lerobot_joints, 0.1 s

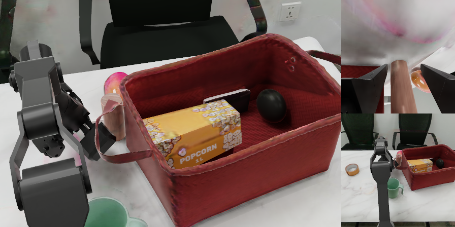R joints -14 141 119 -52 26 -115, 505 -204 39, 14 -49 -86, 99 15 8, 59. Camera -120 -7 720, 61 -37 -71, -52 -85 0
{"j1.pos": -13.9, "j2.pos": 141.1, "j3.pos": 119.2, "j4.pos": -51.6, "j5.pos": 26.1, "j6.pos": -115.0, "grip.pos": 68}

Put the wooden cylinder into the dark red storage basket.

{"j1.pos": -14.3, "j2.pos": 141.8, "j3.pos": 120.5, "j4.pos": -52.3, "j5.pos": 26.2, "j6.pos": -114.8, "grip.pos": 69}
